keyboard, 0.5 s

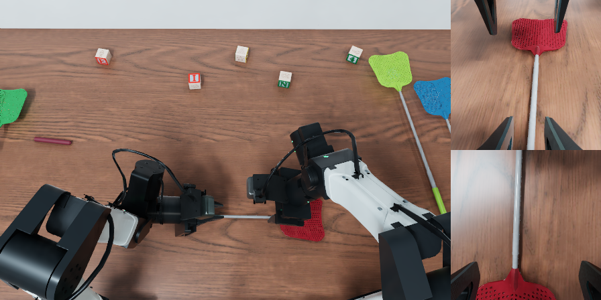R 87 831 239, -46 89 -2, -2 1 100, 72. L -32 842 226, 90 43 8, 6 6 -100, 24. Camera 893, -2 91 41, 100 2 0

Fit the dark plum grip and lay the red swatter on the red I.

R> a3 r9 j7 x16 L> a31 r23 w35 q16 l1 z5
